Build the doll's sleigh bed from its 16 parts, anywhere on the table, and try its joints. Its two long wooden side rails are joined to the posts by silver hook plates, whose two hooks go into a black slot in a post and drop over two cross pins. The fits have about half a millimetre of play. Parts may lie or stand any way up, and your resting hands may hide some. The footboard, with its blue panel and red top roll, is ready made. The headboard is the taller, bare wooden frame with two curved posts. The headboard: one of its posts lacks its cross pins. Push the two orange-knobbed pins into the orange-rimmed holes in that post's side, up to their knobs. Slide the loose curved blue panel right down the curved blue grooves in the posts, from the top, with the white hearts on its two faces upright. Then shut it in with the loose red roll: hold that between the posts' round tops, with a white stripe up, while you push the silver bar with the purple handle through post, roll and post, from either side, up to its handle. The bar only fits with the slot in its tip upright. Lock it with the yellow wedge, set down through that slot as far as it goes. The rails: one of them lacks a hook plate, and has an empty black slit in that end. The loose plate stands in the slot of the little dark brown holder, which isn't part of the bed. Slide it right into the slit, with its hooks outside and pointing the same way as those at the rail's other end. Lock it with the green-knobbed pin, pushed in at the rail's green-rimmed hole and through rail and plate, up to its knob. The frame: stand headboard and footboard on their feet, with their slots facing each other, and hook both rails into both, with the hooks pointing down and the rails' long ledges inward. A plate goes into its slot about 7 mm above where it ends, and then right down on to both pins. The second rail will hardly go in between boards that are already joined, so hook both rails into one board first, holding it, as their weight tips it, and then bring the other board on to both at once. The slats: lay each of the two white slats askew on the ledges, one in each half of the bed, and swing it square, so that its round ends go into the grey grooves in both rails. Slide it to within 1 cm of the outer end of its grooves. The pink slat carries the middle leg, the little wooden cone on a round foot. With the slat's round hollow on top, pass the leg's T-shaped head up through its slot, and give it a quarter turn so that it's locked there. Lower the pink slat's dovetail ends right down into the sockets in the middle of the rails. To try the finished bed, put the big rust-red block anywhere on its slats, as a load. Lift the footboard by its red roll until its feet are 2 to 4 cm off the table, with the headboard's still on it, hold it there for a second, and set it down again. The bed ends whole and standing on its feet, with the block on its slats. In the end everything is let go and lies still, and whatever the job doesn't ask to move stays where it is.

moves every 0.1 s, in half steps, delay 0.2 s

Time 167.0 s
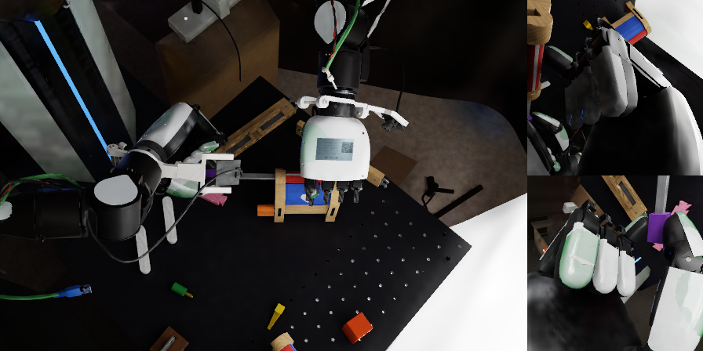C566 R476698335519598495499495400014 L516697334465594502500502400016

L506500500
L506500500
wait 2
R499500499499496501490 L497496500499500499490
R499500499496492501490 L496494498499498496490
R504500499496494501490 L500492500497496494490
R510500502 L501492499497498494490
R508500503 L501494499
R506500503 L499496499
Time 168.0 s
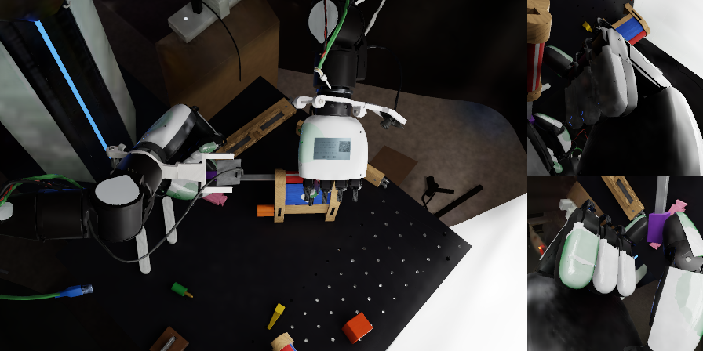C566 R476697334519598493501493400014 L516697335467594502501502400016

L497496500
L497496500
hold
hold
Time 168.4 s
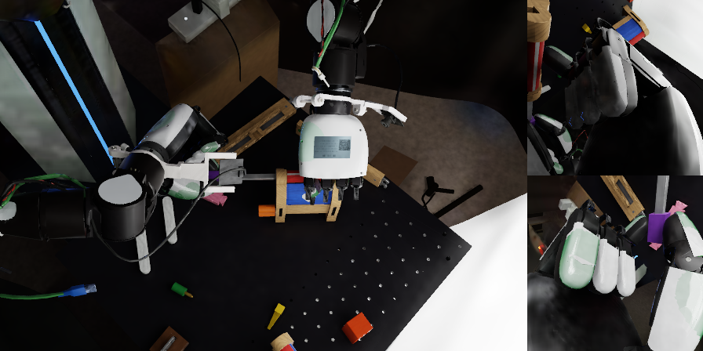C566 R476697334519598493502493400014 L516697335468595502501502400016

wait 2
R507498499
R513498499
R513498499
R516498499
R518498499 L496500498
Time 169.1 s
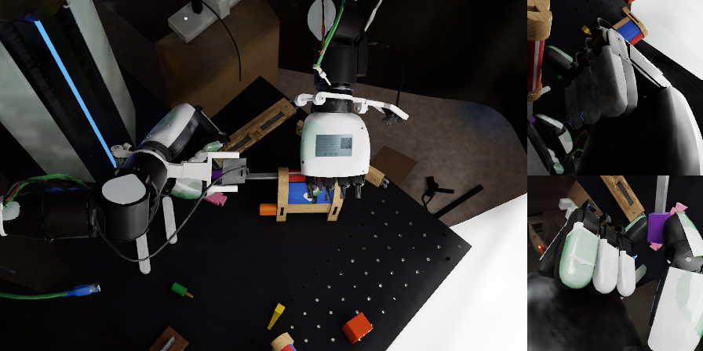C566 R477697334518598493502493400014 L517697335469595501502502400016

R518498499 L494500497
R516498499 L492500497
R511498500 L490500498
R510496499 L490502498
